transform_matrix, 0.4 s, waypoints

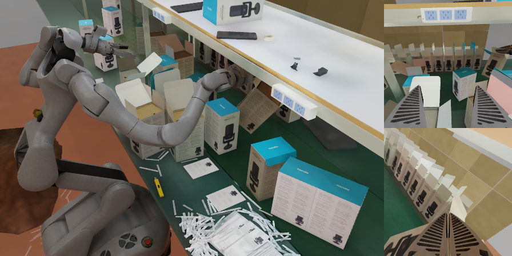R 819 -117 351, 87 40 -30, 50 -67 55, 4. L 334 320 408, 93 -1 -37, -2 -100 -3, 119. Base. Camera -162 -1315 1078, 38 73 -56, 89 -46 0
right matrix: -0.015 0.500 0.866 0.819 0.629 -0.668 0.397 -0.117 0.777 0.551 -0.304 0.351; gripper: 0.004
left matrix: 0.365 -0.025 0.931 0.334 -0.037 -0.999 -0.012 0.320 0.930 -0.030 -0.366 0.408; gripper: 0.119
base: 0.000 0.000 0.000

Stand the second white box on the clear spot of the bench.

right matrix: -0.080 0.462 0.883 0.816 0.702 -0.603 0.379 -0.157 0.708 0.651 -0.276 0.349; gripper: 0.000
